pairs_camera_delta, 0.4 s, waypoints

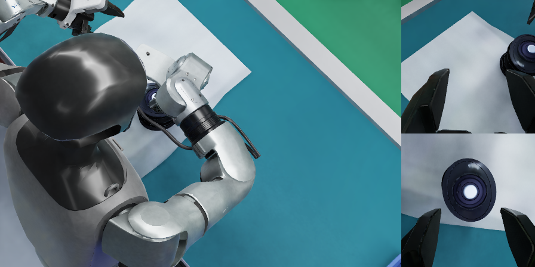R -66 -71 1206, -31 12 94, 55 -79 28, 54. L -152 -191 1217, 79 26 55, -6 93 -35, 54. Camera 1230, 0 -35 -94

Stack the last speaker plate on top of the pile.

R: position x=+38 y=+30 z=-65 rotation rx=+7.9 ry=-10.5 rz=+7.5 grip=+1 | L: position x=+0 y=+0 z=+0 grip=+1
